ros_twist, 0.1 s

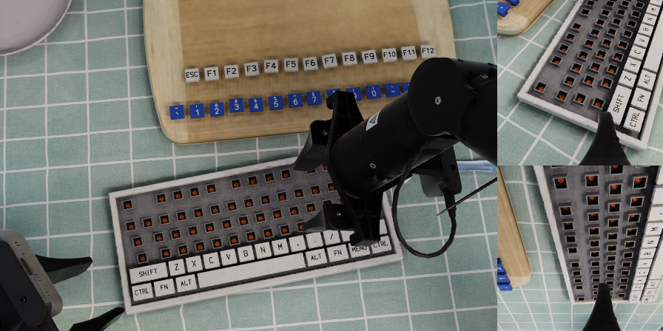R 241 -47 115, -6 49 -87, -100 -8 2, 57. L 157 171 96, 42 -66 -62, -84 -54 -1, 50. Camera 12 5 872, 33 1 -94, -3 -100 -3

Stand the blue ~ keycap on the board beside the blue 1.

right_twist: {linear: {x: -0.048, y: -0.057, z: 0.021}, angular: {x: 0.00, y: 0.00, z: 0.00}}
right_gripper: {position: 0.059}
left_twist: {linear: {x: 0.000, y: 0.000, z: 0.000}, angular: {x: 0.00, y: 0.00, z: 0.00}}
left_gripper: {position: 0.050}
